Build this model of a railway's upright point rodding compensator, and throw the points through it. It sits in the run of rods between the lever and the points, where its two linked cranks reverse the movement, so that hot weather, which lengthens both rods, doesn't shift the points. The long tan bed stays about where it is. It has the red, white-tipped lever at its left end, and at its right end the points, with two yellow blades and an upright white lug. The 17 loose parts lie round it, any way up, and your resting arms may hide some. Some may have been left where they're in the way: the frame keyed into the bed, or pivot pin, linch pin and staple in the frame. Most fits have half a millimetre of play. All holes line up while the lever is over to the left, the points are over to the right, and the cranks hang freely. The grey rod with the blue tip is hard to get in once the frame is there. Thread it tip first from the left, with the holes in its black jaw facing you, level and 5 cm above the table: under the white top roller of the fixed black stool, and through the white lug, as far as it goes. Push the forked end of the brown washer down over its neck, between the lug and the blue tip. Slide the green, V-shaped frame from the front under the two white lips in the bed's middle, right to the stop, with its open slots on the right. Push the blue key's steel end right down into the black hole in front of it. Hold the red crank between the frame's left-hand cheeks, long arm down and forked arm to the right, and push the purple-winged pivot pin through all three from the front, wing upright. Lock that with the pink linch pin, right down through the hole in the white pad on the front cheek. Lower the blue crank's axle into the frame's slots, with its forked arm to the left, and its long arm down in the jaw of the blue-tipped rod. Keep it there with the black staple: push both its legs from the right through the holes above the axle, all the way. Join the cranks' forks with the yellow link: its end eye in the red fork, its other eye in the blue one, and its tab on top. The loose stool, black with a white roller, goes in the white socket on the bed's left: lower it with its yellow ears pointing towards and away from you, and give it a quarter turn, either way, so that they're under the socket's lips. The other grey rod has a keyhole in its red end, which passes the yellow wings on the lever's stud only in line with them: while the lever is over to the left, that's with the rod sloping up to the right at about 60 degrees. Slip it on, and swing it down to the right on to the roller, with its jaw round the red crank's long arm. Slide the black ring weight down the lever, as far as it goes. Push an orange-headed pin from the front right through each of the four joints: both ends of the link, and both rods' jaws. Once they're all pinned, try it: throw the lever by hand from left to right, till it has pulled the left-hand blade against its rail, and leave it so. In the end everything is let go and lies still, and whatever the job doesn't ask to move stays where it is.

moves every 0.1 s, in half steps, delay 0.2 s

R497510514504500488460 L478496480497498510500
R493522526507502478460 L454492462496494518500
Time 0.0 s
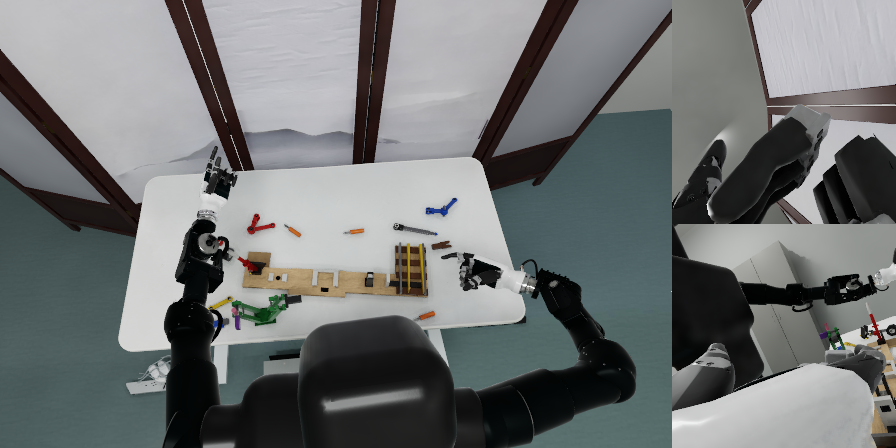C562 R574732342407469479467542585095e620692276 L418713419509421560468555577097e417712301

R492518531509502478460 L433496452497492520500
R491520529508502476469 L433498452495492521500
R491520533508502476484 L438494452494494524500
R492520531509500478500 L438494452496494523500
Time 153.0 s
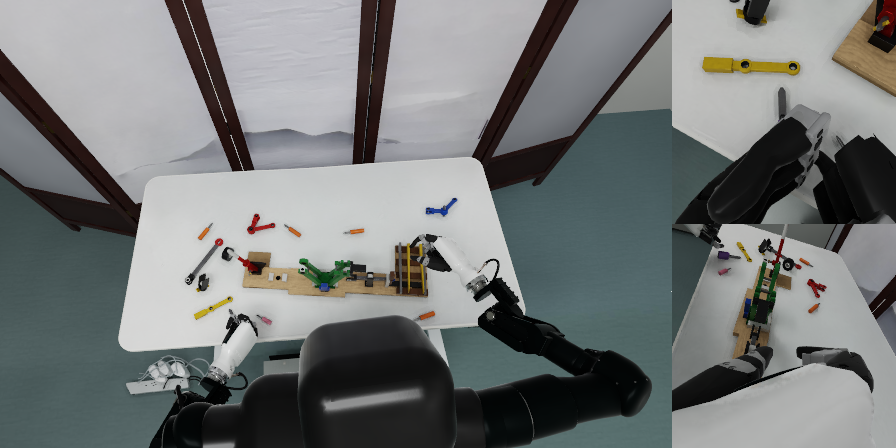C562 R548731355407535514504471596019e622690271 L431775317474582551587498549018e411722209

R483500500477512530500
R482498498477512530500
R482500498476512528500
R485502499476512528500e494532489
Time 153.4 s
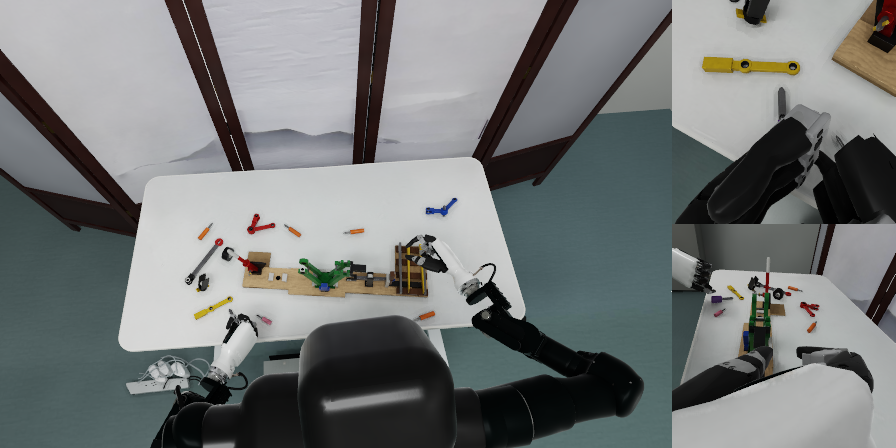C562 R546731355403517519518489598019e621694270 L431775317474582551587497549018e413723209

R484500497477512530500e493534488
R482510492474510529500
R483506495476510528500 Le514506497
R484502497476512528500 Le514508497
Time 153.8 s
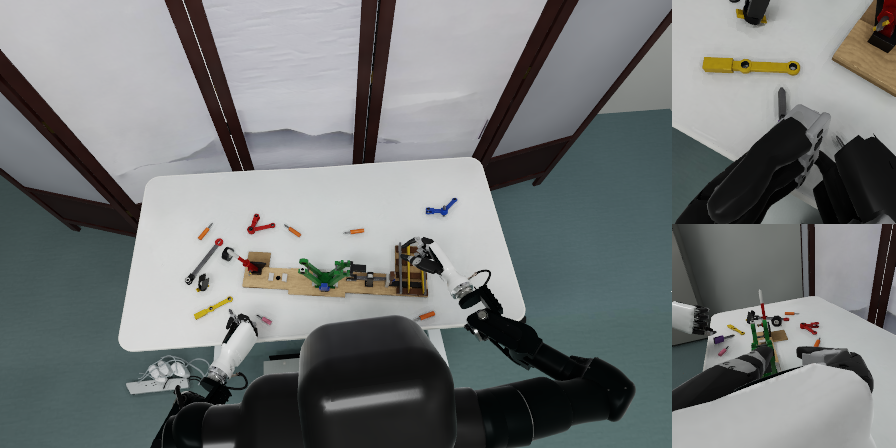C562 R543732355404501527526511596020e620700269 L431775317474582551587497549018e413723209

R484504497474512529500
R484502497474510529500
R485504495476510528500
R485506495475512526500
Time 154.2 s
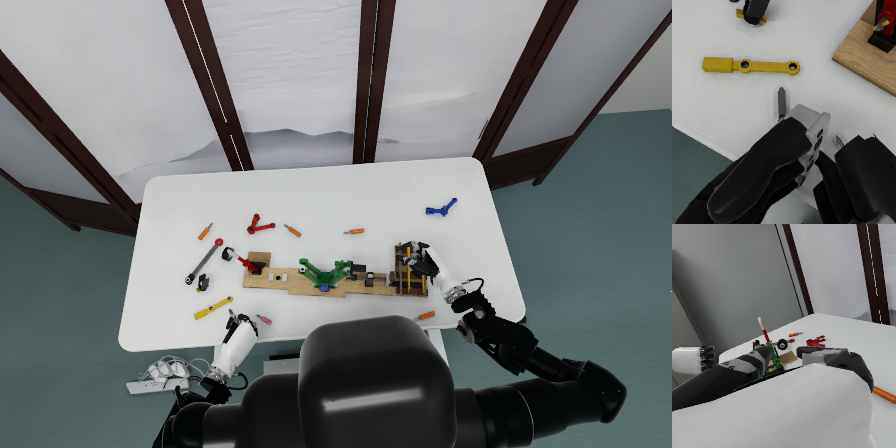C562 R541734355408487536530534589020e618704268 L431775317474582551587497549018e414723209

R483508495474512527500
R481506494474512527500e483538487
R483506494474512527500e482540485
R481512490472510527500
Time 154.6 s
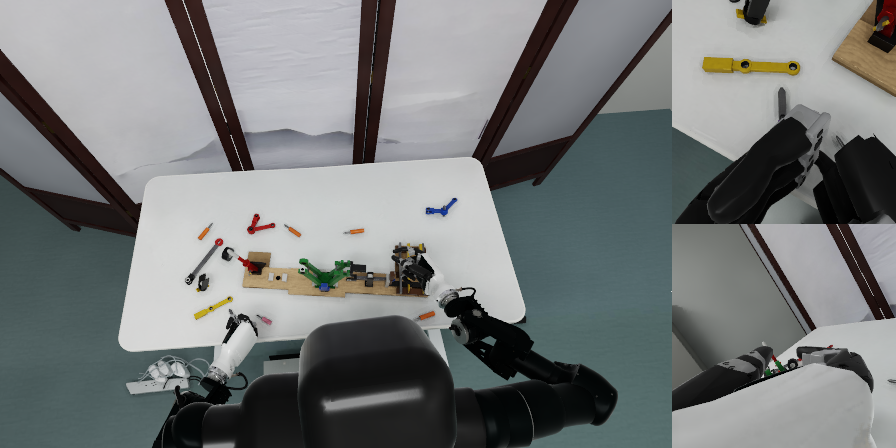C562 R538736354416477549529558577020e616710267 L431775317474582551587497549018e415723208

R482512492474510527500
R483512494473512525500
R482512492471512526500
R482512492473512525500
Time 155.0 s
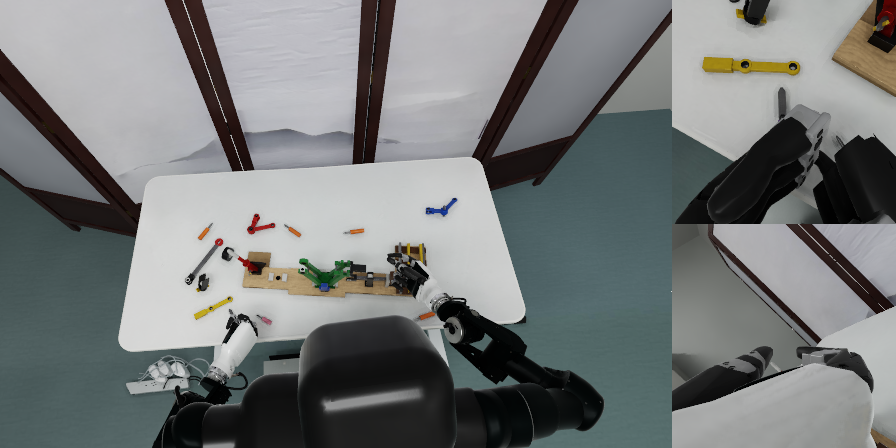C562 R536739352424473560523575563020e613716265 L431775317474582551587497549018e415723208

R481516490472512523500
R481520490470514522500
R481520490469514520500 Le510506498
R494514500472516510500e524422595 Le510506498
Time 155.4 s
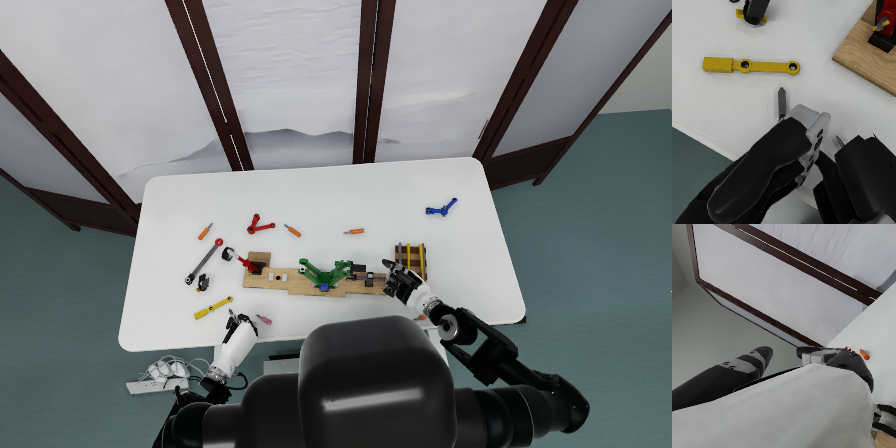C562 R532743349435475572512590542020e609720266 L431775317474582551587497549018e415723208

R496508506472516510500e508448574
R493510505476516509500
R489510500482512509500
R485510495484508508500
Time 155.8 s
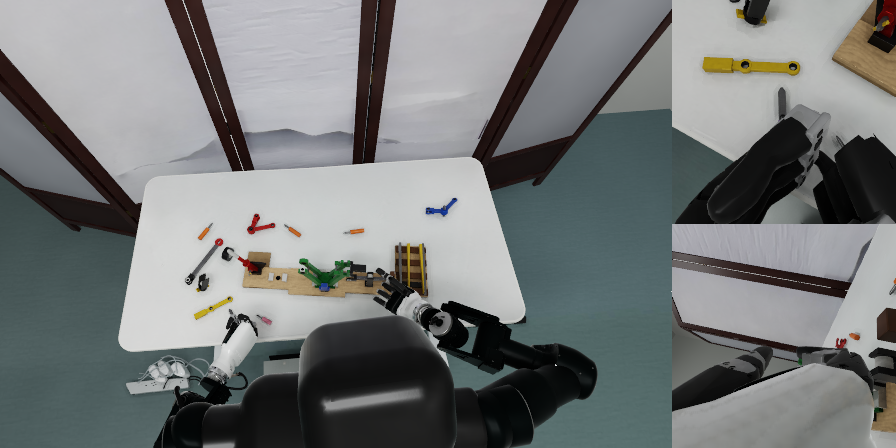C562 R529750346446487583505598518020e612711279 L431775317474582551587497549018e416724208

R494514500486508503500e492492524
R498510507492506501500
R500504513494506500500
R501508508492508501500
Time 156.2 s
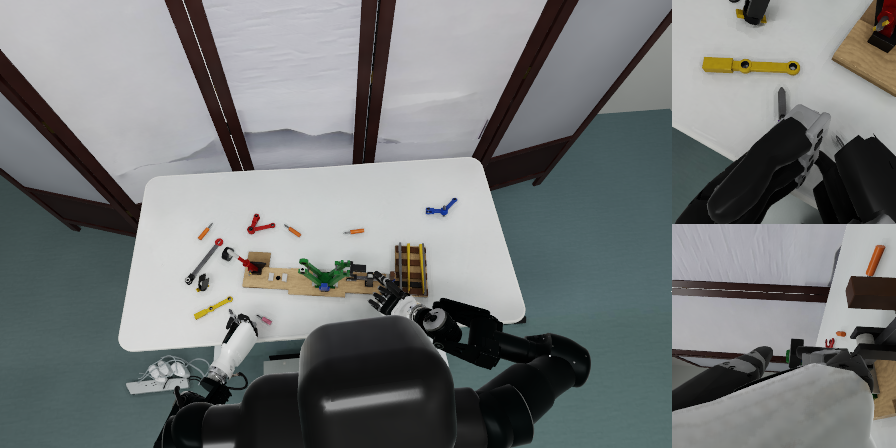C562 R528753345453496588502600505020e610710284 L431775317474582551587497549018e416724208

R499506509494506500500
R498508507494506500500e493482528
R499506504e496476529
R502492510
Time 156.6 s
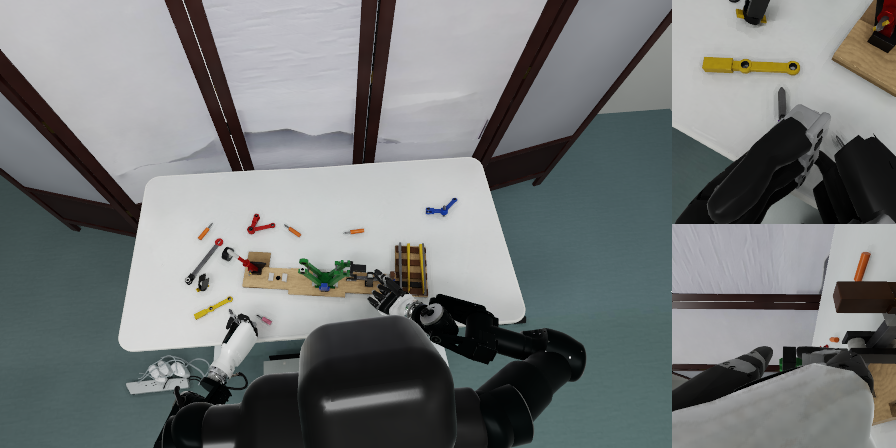C562 R528755346457502590501600499020e609710287 L431775317474582551587497549018e416724208

R502494506
hold
hold
hold
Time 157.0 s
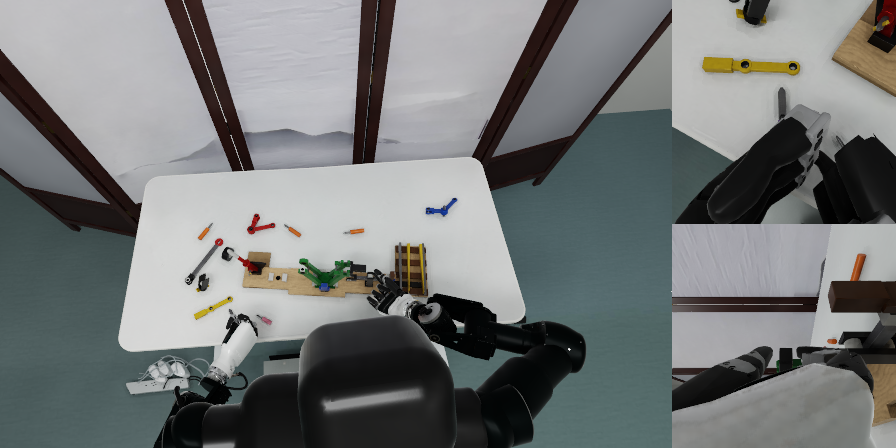C562 R528755347458502591501600499020e608707290 L431775317474582551587497549018e416724208

R489500506
R478500510
R481500505
R482498504e488478532
R483500506e486470537
R482484520
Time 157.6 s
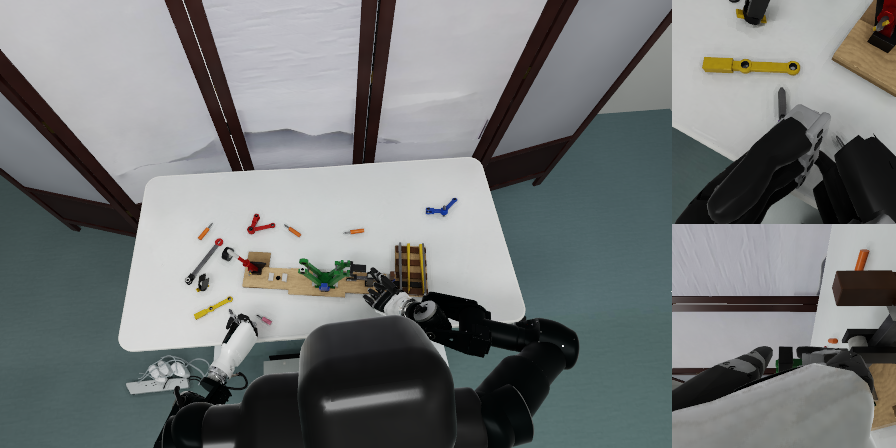C562 R524757346458504591501600496020e605708293 L431775317474582551587497549018e416724208

R486492509
R488498502
R488500502e490476525
R486500503e488468530
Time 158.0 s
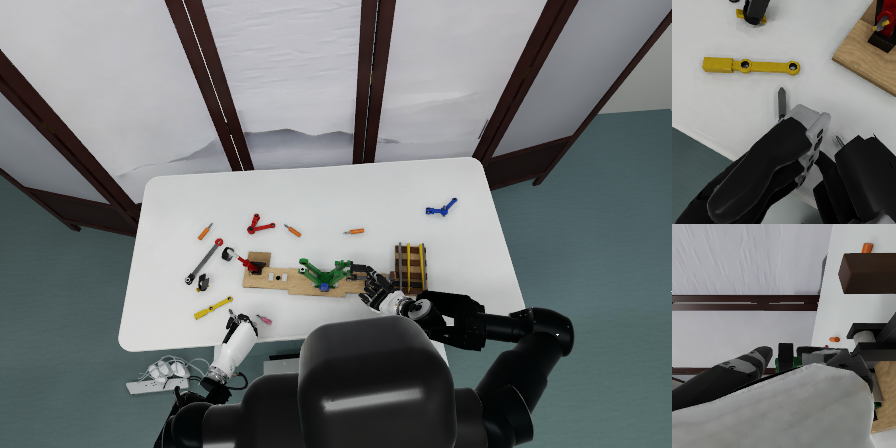C562 R522755349458502591501600499020e603705297 L431775317474582551587497549018e416724208

R485488512
R486492507
R492498501e492478518
R496500499e493478515
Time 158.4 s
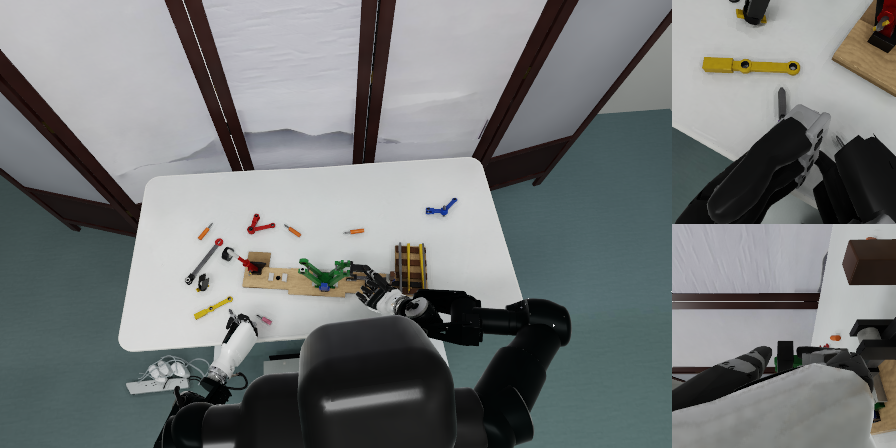C562 R520755350458502591501600499020e602702300 L431775317474582551587497549018e416724208

Re495478515
Re495478515
R497500499500500500477
R500500500500500500477
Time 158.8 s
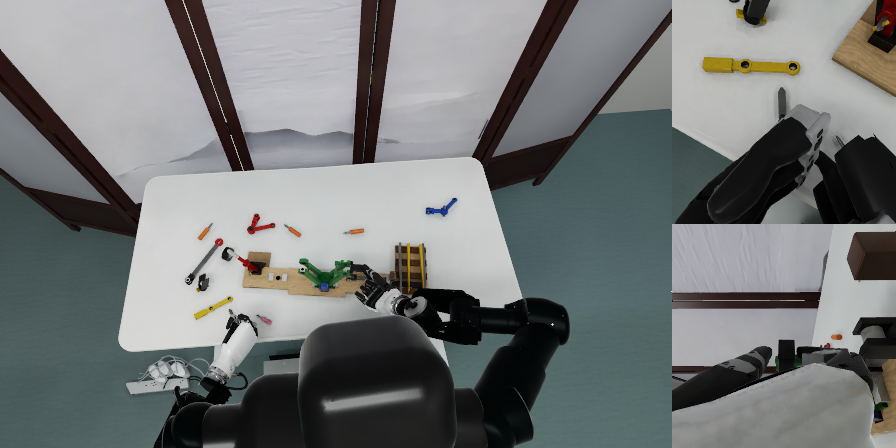C562 R520755350457502590501600499020e601702301 L431775317474582551587497549019e416724208

R500500500500500500493
R500500500500500500493
R500500500500500500493
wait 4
R504500501
R506500500
R511500500
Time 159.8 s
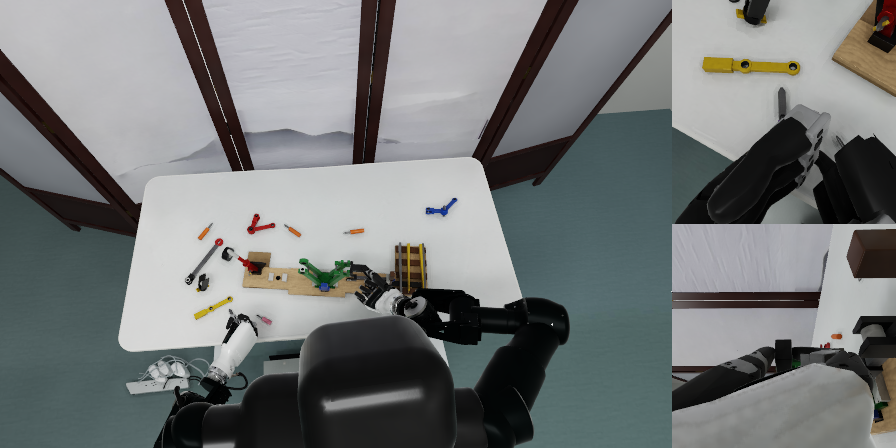C562 R520755350457502590501600499012e601701301 L431775317474582551587497549019e416724208

R511500500501498502493e507472506
R507500502e503476508
R505494507
R503498503
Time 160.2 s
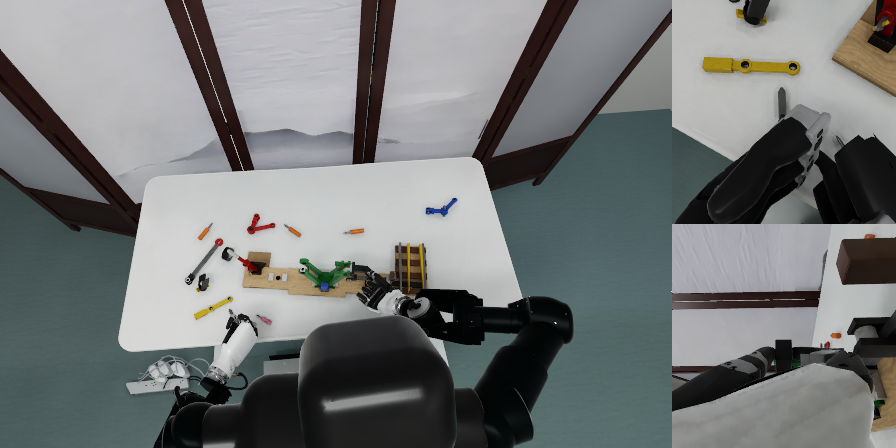C562 R521756349456502590500600498012e602699301 L431775317474582551587497549019e416724208

R501498504
R501498502
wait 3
R509498501
R515498501
R519500499
R519500499
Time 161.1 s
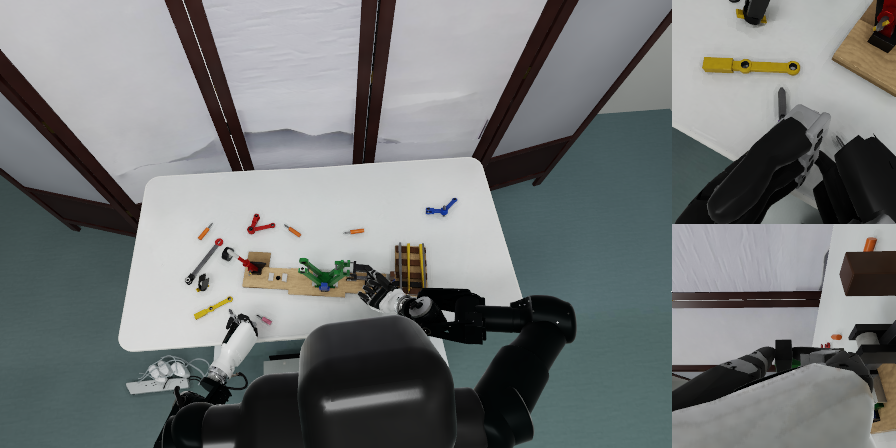C562 R522755350456501590500600499012e603697301 L431775317474582551587497549019e416724208

R519500499e508478499
R516502498e507478502
R511498502
R511500500
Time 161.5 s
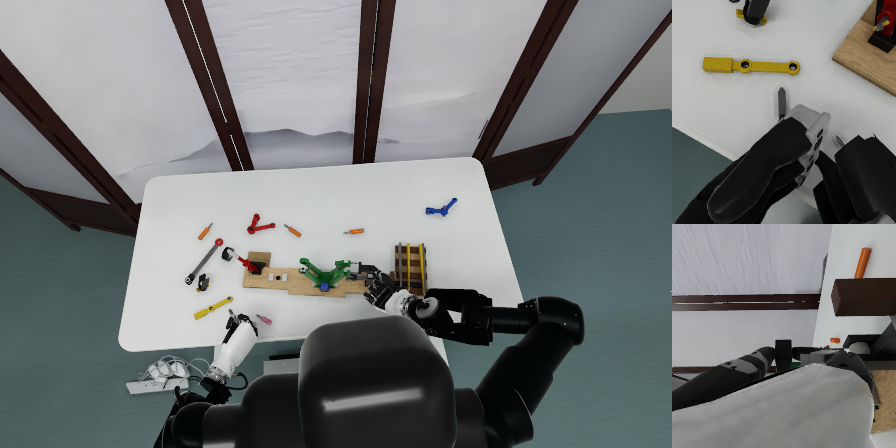C562 R526756349456501590500600499012e605695300 L431775317474582551587497549019e416724208

R512500498
R514502497
R508504497
R503504497
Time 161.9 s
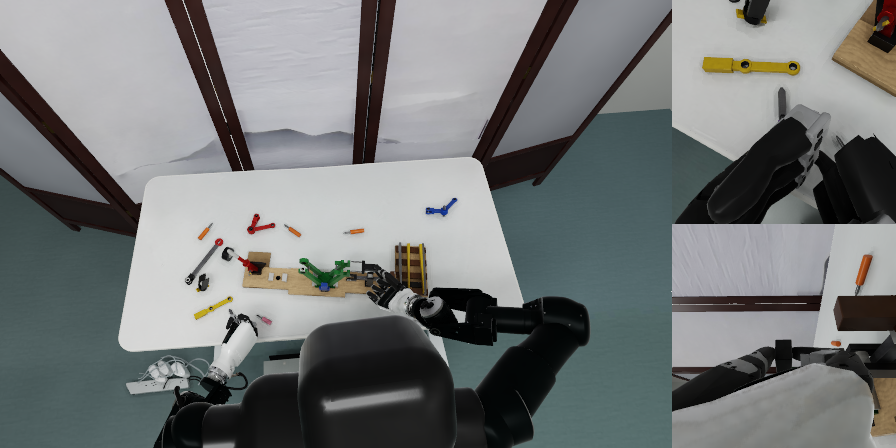C562 R528755350456500590500600499012e607693299 L431775317474582551587497549019e416724208

R501504496
R501504496
R501504496
R501504496
R501504497
hold
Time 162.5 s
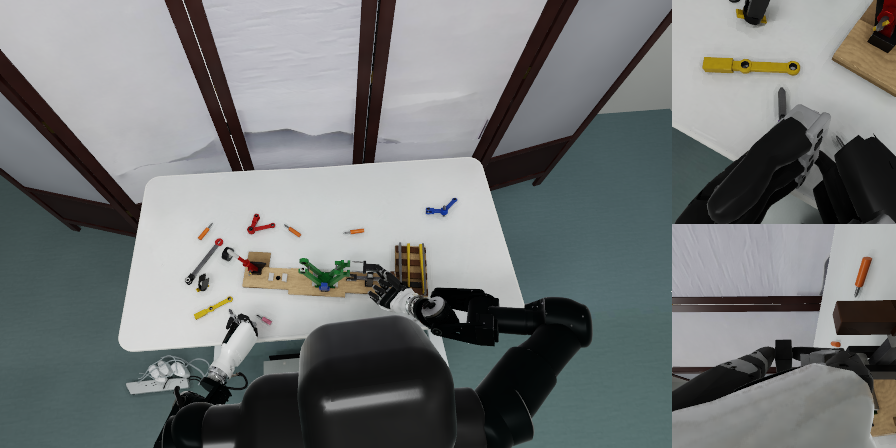C562 R528755350456501590500600499012e607693298 L431775317474582551587497549019e416724208

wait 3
R501506491491510512493
R499512481482518521493
R500514477478518527493
R502514476478518527493
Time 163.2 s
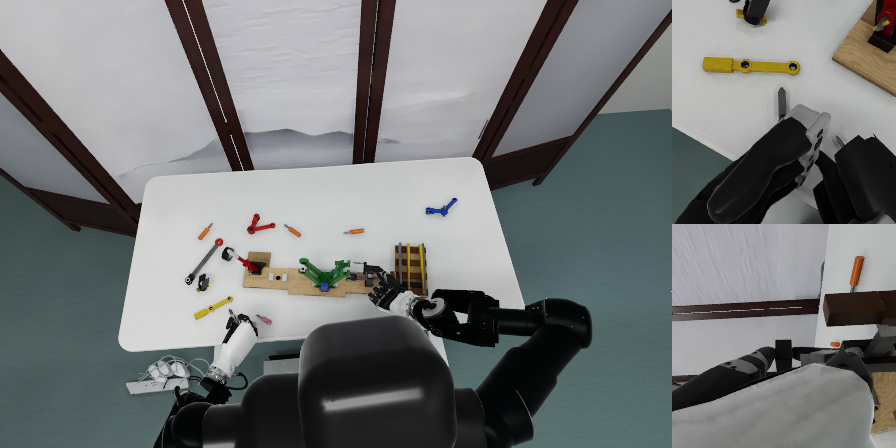C562 R528756348461503592494600494012e608693297 L431775317474582551587497549019e416724208

R506518475480520527493
R503518473480518527493
R504520471478518527493
R505516473478520527493
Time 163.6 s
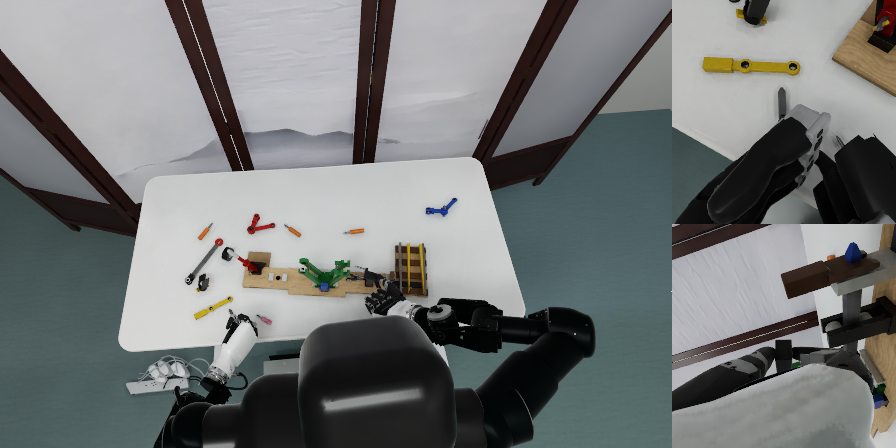C562 R528760342473512596470593480012e610697293 L431775317474582551587497549019e416724208

R505518473478520527493
R505518473478518527493
R507520474477518525493
R508520476479520525493
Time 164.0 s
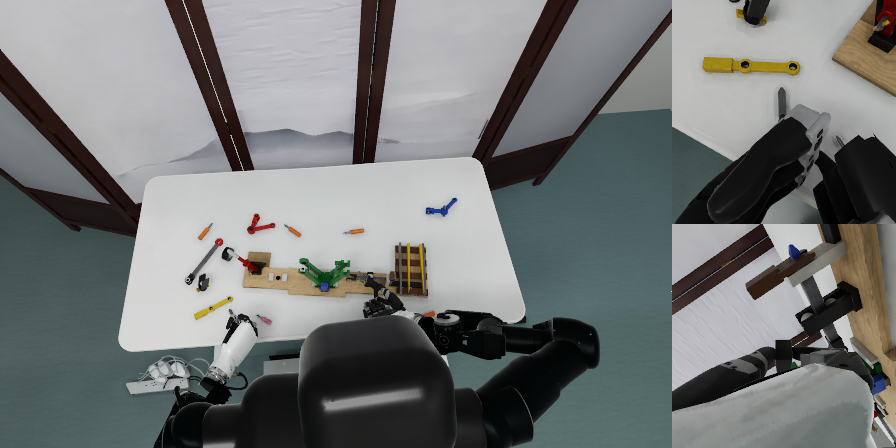C562 R528763337482521596451583473012e612699289 L431775317474582551587497549019e416724208

R506520476480520527493
R507522474478520527493
R508522476478520527493
R507520474480520527493
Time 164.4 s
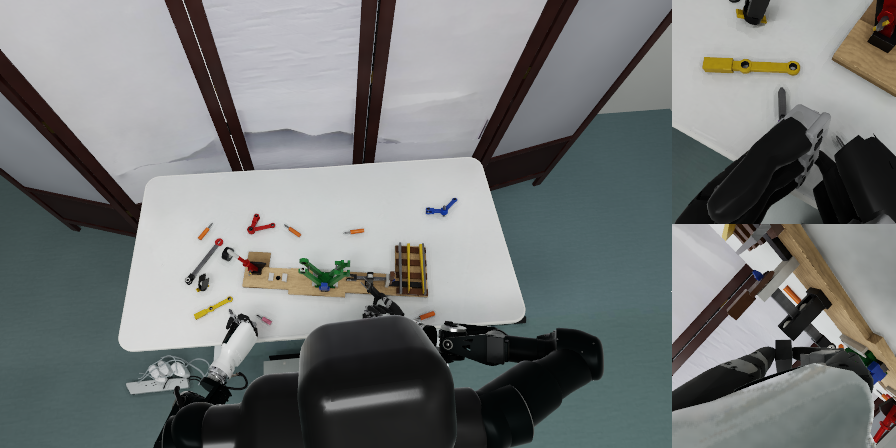C562 R528767331491535593430564469012e614702283 L431775317474582551587497549019e416724208

R506520476479520525493
R507520478477518525493
R506518481478518527493
R507520478478520527493
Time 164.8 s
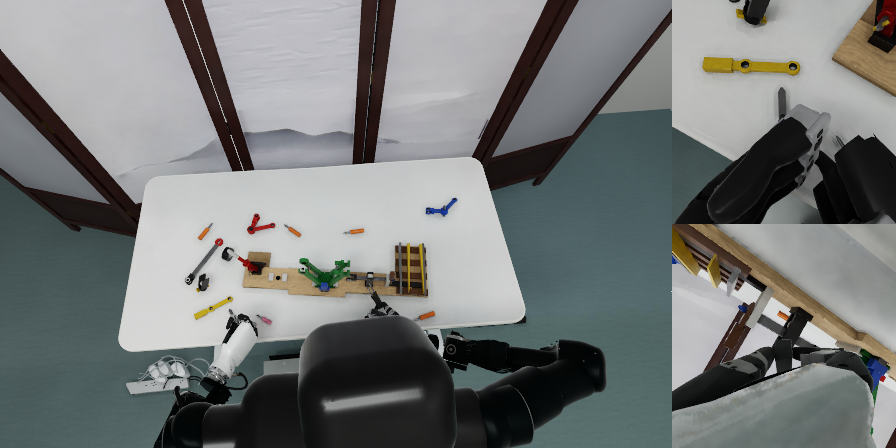C562 R529770326496548587415543472012e615704278 L431775317474582551587497549019e416724208

R506520476480520527493
R505520479480520527493
R504520482478518527493
R501518480478518527493
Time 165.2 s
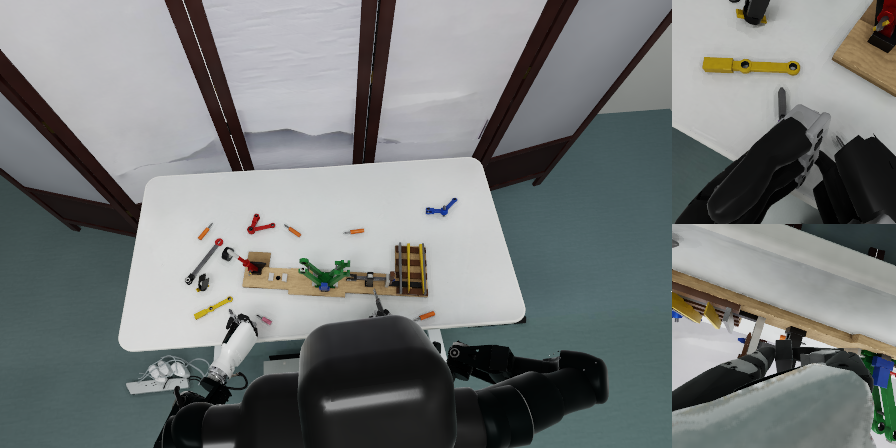C562 R530773322497560580404521480012e616707274 L431775317474582551587497549019e416724208

R503518484480518527493
R503518484478518527493e496524459
R502520493487512516493e493526462
R499528485493504505493
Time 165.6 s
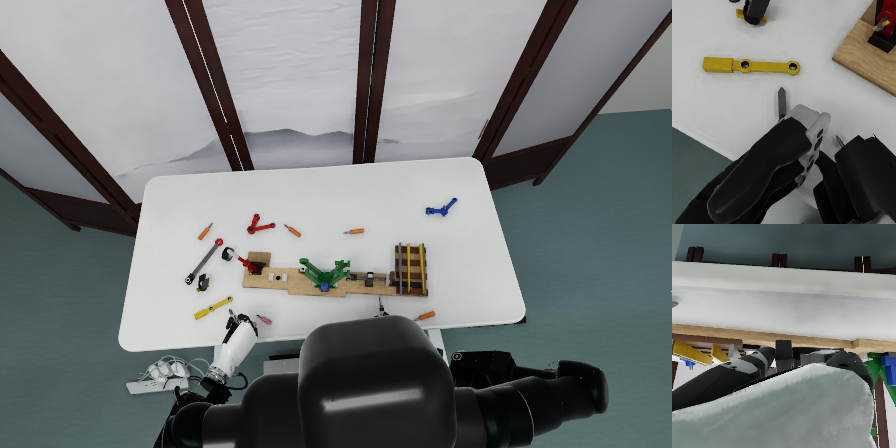C562 R530775320494570572401502490012e616709270 L431775317474582551587497549019e416724208

R496520495
R496514501
R496512499e493516481
R496512499e492518477
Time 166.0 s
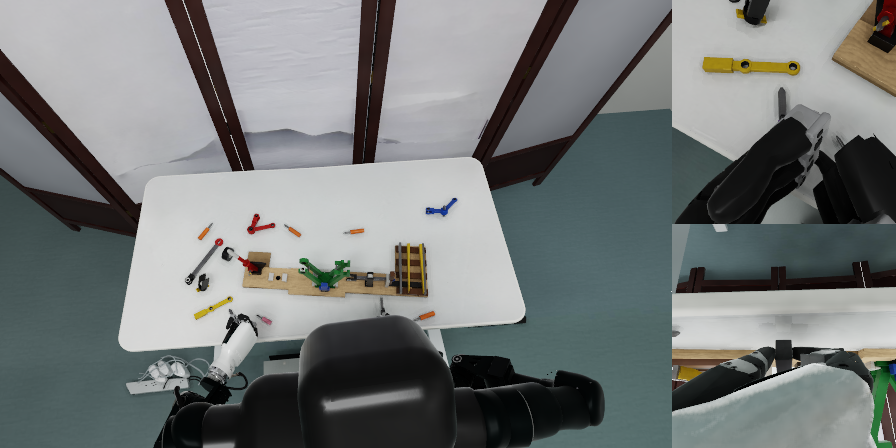C562 R530779318494572569400498494012e614713265 L431775317474582551587497549019e416724208

R497518492
R497514497
R498506501
hold
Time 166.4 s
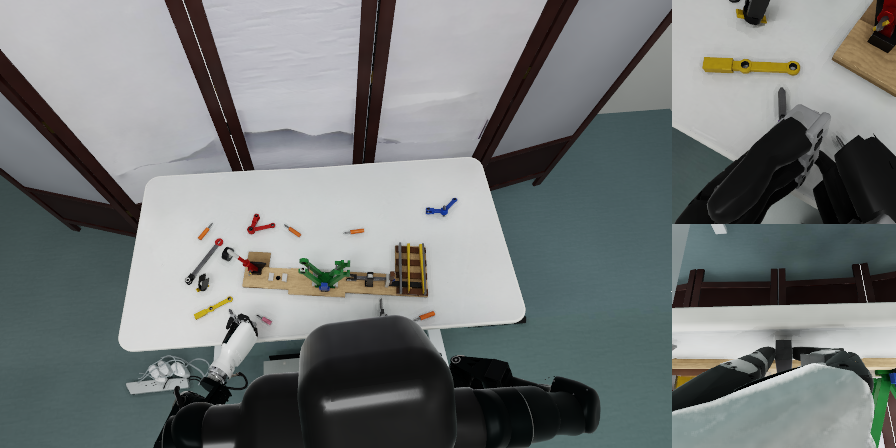C562 R530782318494573569400498493012e613715263 L431775317474582551587497549019e416724208

Re498506488
Re498506488
R497502497
hold
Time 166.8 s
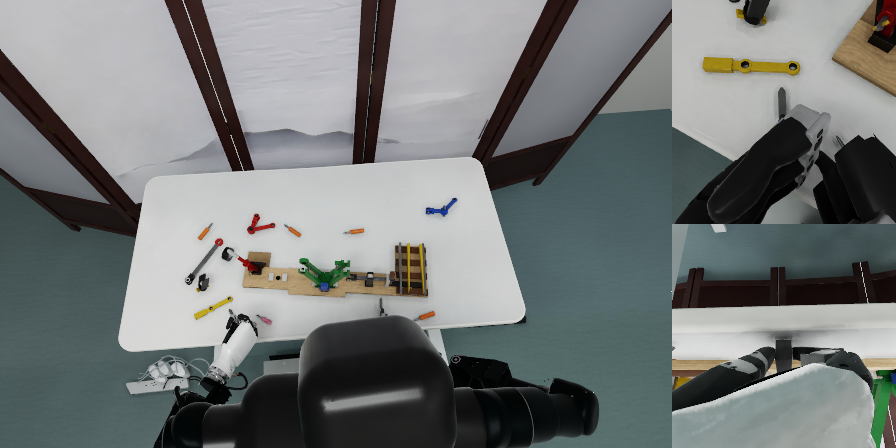C562 R530783318494572569400497494012e613716262 L431775317474582551587497549019e416724208

hold
R501500502500498500521
R501502502501498502521
R501502502501500502510
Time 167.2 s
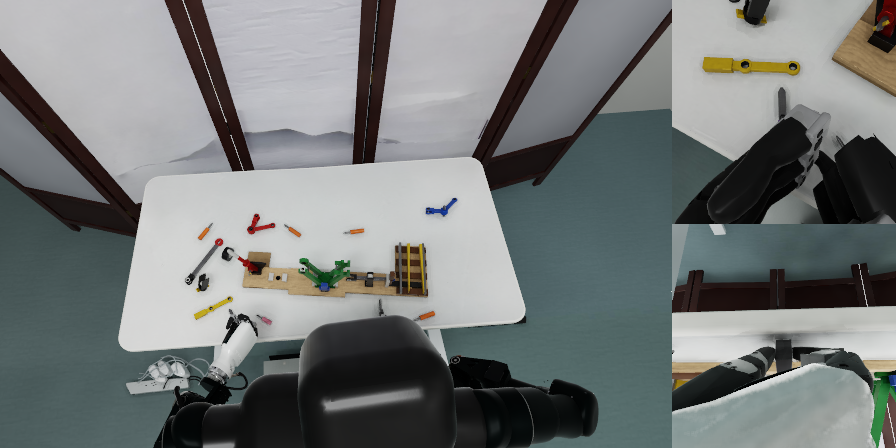C562 R530783318493573568400497493012e613717262 L431775317474582551587497549019e416724208

hold
hold
hold
hold
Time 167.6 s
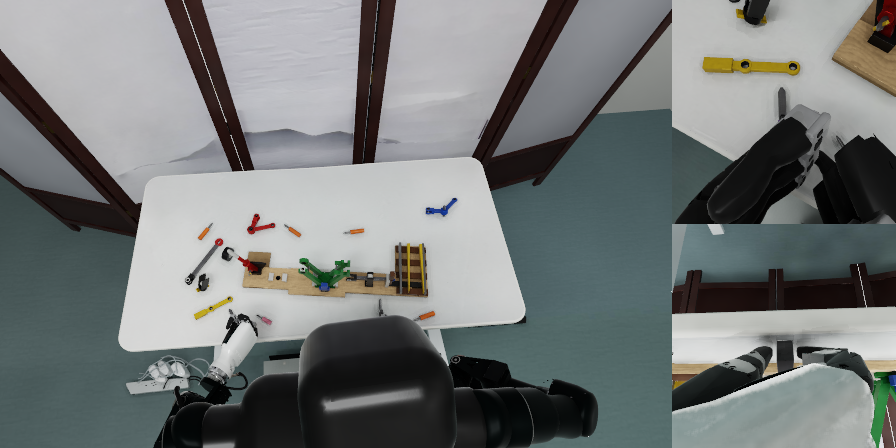C562 R530783318492572569400496493020e613716262 L431775317474582551587497549019e415724208

hold
R500490500 L500494494500512511500
R500478500 L497488486500524523500
R502460499 L500488489502530529500
R504448499 L505492496505528530500
R504468499e510486479 L509492501507528530500
R504492499e500502477 L516490503508528527500e452478520
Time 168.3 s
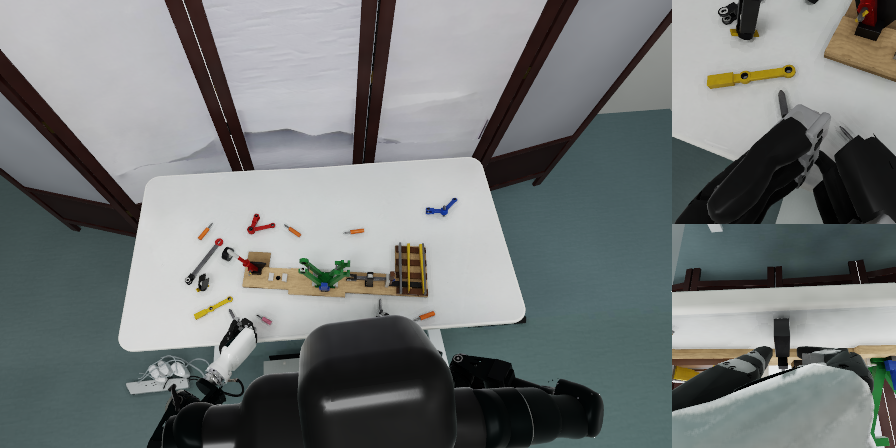C562 R529777318492572569400496493020e614714261 L431774315470577556593512534019e411720208

R500506489 L517490505508528527500e449476523
R499502496 L515490505508530529500
L517490505510530528500
L518492504510530526500
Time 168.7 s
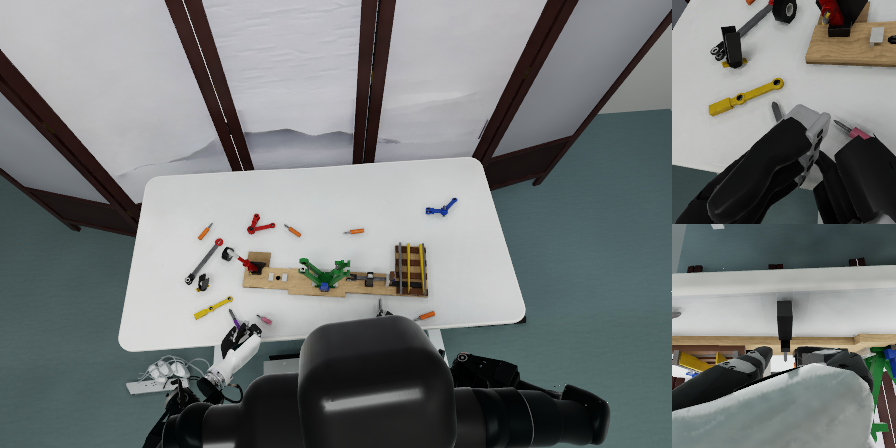C562 R530774318492572569400496493020e615713258 L433773315467566568594532514019e403717212

Re496508482 L518494504510530526500e460480530
Re494510479 L518492504512528526500e457476533
R499506492 L517492505512530527500
L517492505512530527500
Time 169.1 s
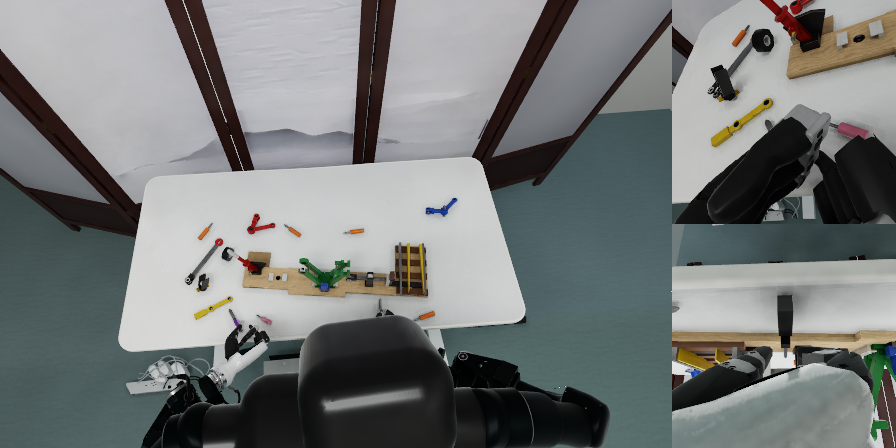C562 R530774318492572568400496493020e615714257 L437772315471555578587549498019e397714216

L516494503512528527500
L517494500512528526500
L517496500512530526500e468478535
Re493510481 L515496501512530526500e467476538
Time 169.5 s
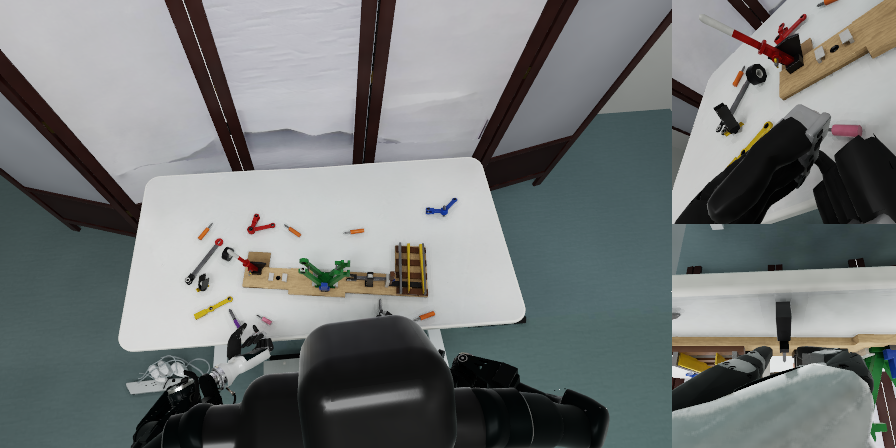C562 R530774318492572569400496493020e614714256 L439771316477544587575564488019e393711220

Re492510479 L510494505514528527500
R497504492 L511494502514528527500
L511496500513528525500
L511496500513528525500
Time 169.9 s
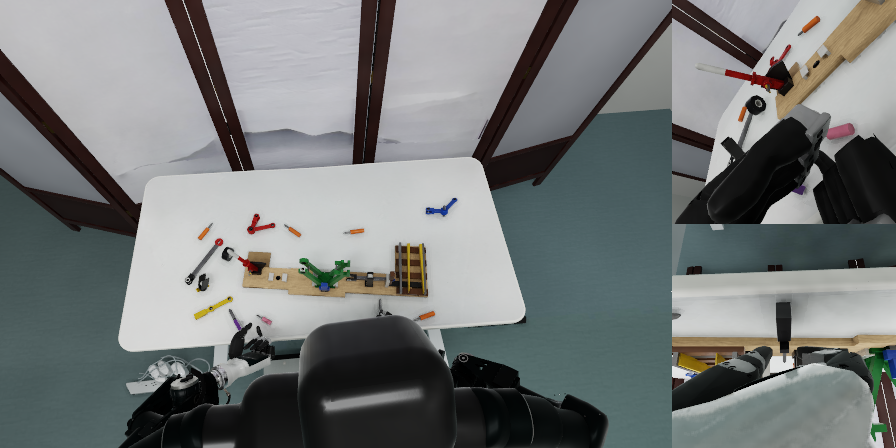C562 R530775318492573568400496493020e613715254 L442771316490531594556580479019e387708226

L509498501514528527500e480480533
L509498501514528527500e479480535
Re493508481 L504496505517528528500
Re493510481 L503496503516528526500
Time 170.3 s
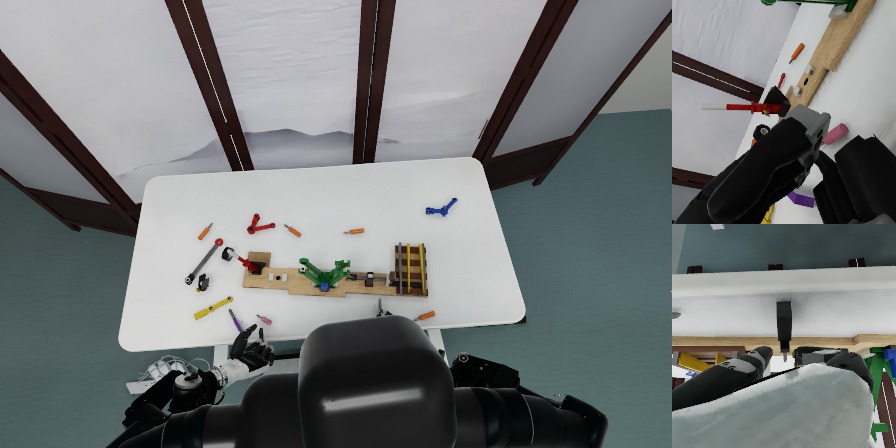C562 R530774318492572569400496493020e613716253 L444770316505521598535591478019e385705231

R498502494 L503498501513528525500
L501498502514526527500
L501498502516526526500
L503498501518526525500
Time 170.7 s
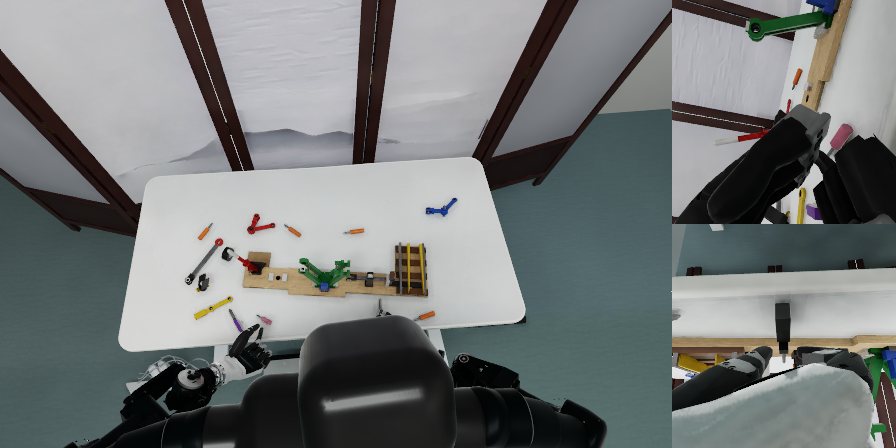C562 R530774318492573568400496493020e613716252 L444770316521513597513598484019e382702235

L499498503518526525500
Re492508484 L497498503516526526500e489480528
Re492508484 L497498503516526526500e491478527
R498504494 L496492508520528527500
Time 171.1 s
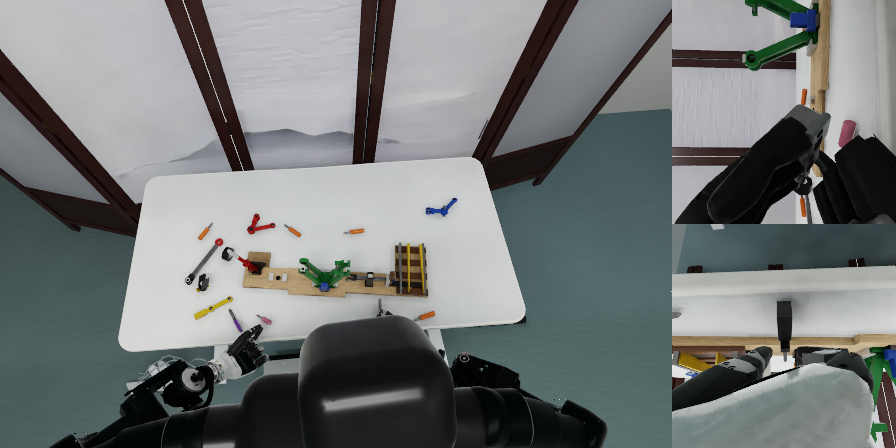C562 R530774319493572569400497493020e612717251 L445770316537508592493600495019e381700239

L498496505518526525500
L495498504517526524500
L495498504518526525500
L493498505518526525500
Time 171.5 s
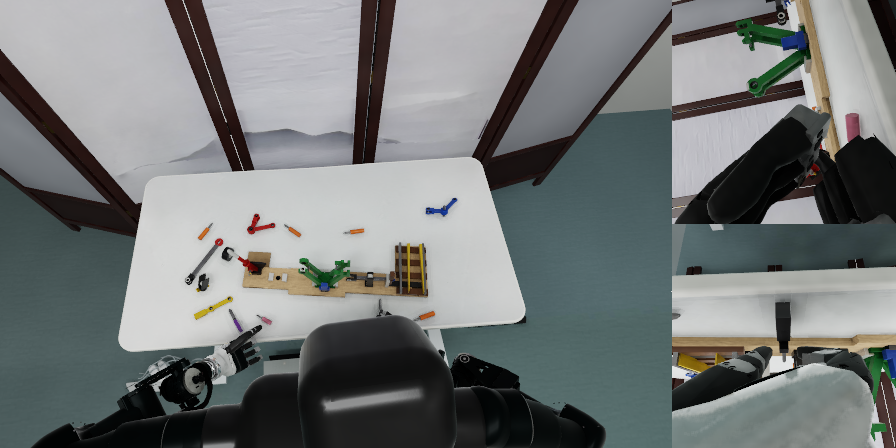C562 R530774318492572568400496493020e612717250 L445768317554504584476596512019e380697242

L495496504517526524500
Re493508486 L493496505518526525500
Re493508486 L494498502518526525500
R496502495 L494498502518526525500
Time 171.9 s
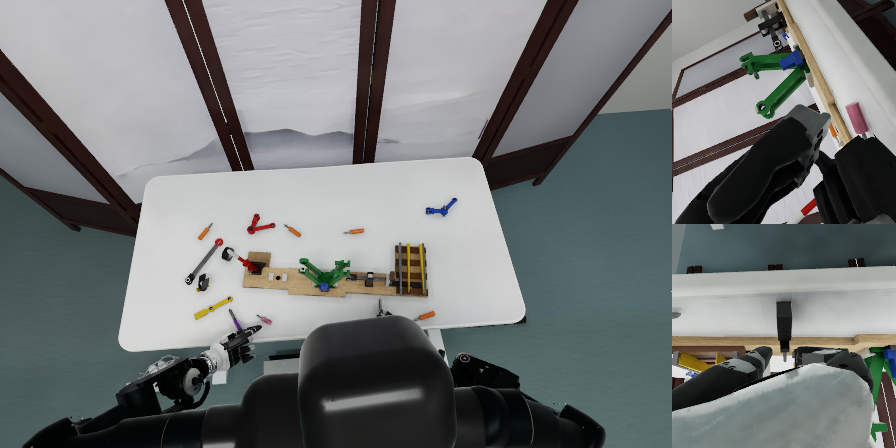C562 R530774319492572569400497493020e611718249 L445767318569504572463588530019e379695244

L494498502517526524500
L495498504519526523500
L492498503519526523500
L494498500517526524500
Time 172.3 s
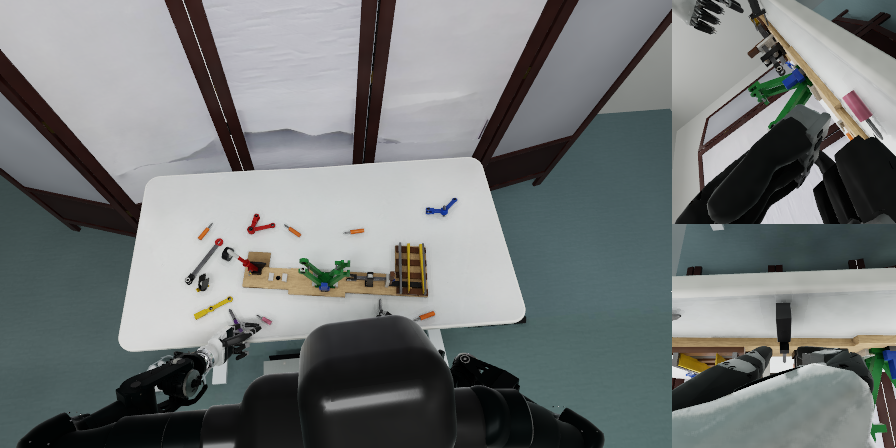C562 R530775318492573568400496493020e611718248 L445767318579508560457577547019e378693246

L494498500517526524500
L494498502519526523500
Re493506488 L494500500517526524500
Re493506486 L495500498517528524500
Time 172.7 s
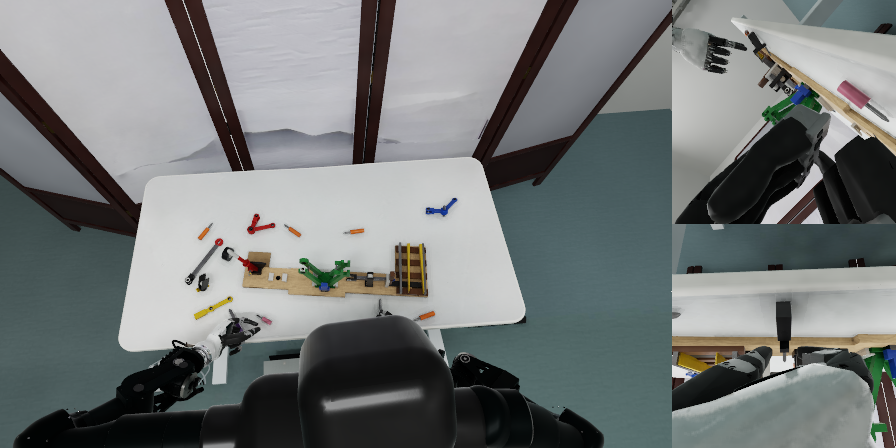C562 R530774318492572569400496493020e610719248 L445766318589516543456559568019e378691247

R499502496 L496500499517528524500
L494502500517526524500
L495502498517528524500
L494502496516528522500
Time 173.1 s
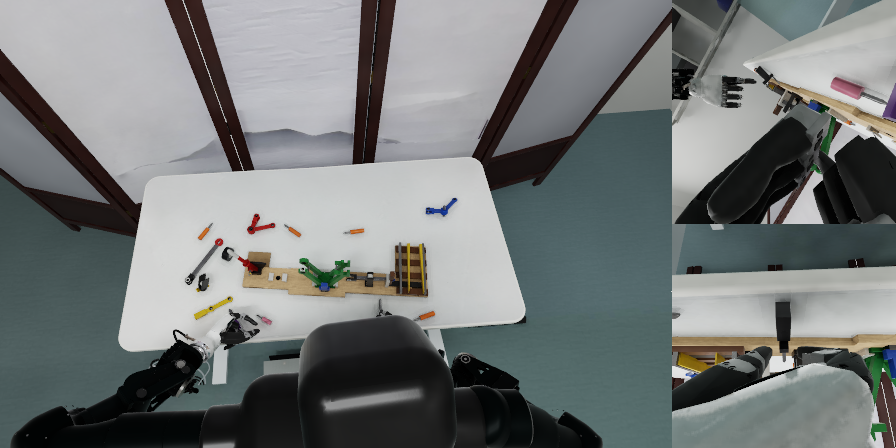C562 R530774318492572568400496493020e610719246 L445766317592526527463543583019e378689248

L492502496516528522500
L494504496516528522500
L494504496516528522500
Re492506490 L494506496516528522500
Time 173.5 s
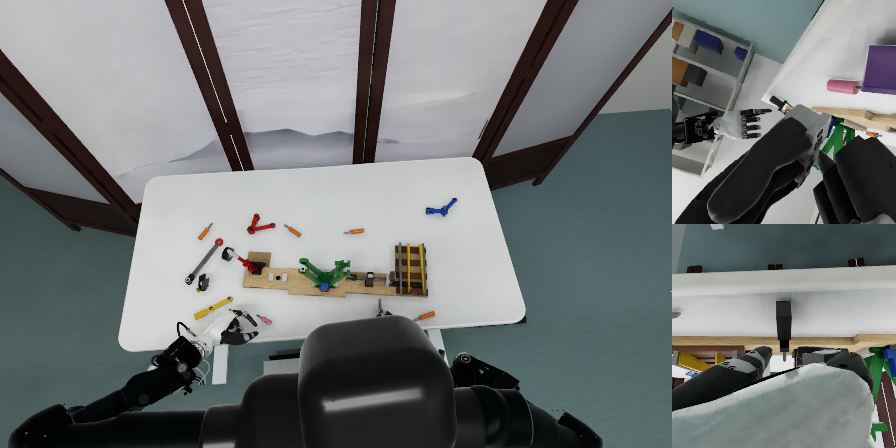C562 R530774318492572569400496493020e610719246 L445766315592537513475529592019e378688249

Re491506488 L492506496517528524500
R499502496 L494506496516528522500
L492506495516528522500
L492508495516528522500
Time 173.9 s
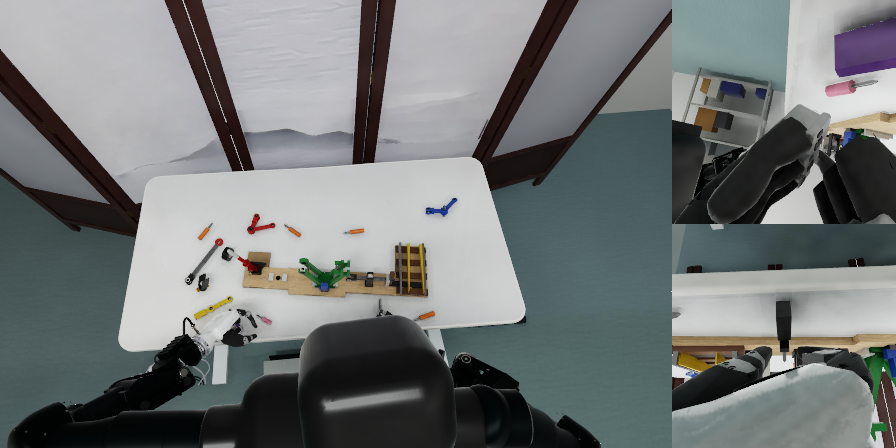C562 R530774318492572569400496493020e609720245 L445768313585552498494512599019e378687250

L492508495515530522500
L492508496515530522500
L490508497516528522500
L490510497516528522500
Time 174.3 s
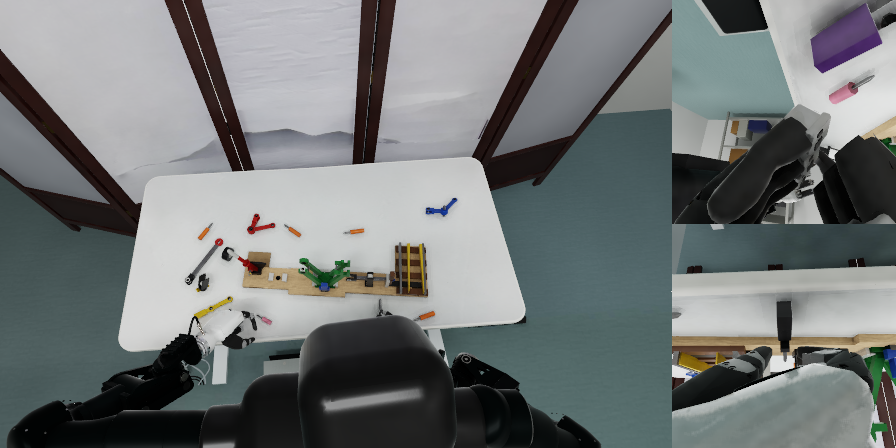C562 R530774318492572569400496493020e609720245 L445770311574566487516501599019e378687250

L490510495515528522500
L490508497514530520500
L491508499514530520500
Re492506490 L487510500516528522500
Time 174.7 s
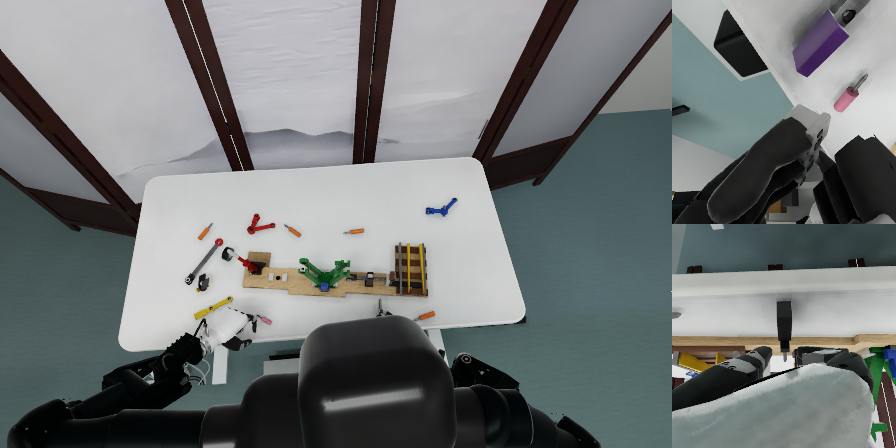C562 R530774318492572569400496493021e608720244 L444772310559578481537494593019e378687251

Re492506490 L492508501516528522500
R497502497 L492508501516530520500
L494506502516530520500
L493506505516528520500
